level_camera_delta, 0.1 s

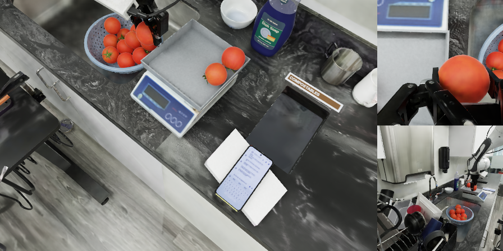R -69 530 487, 10 99 -9, -75 14 65, 59. Camera 672, 5 91 41, 100 -6 0

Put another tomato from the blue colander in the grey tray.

R537486463496499496460
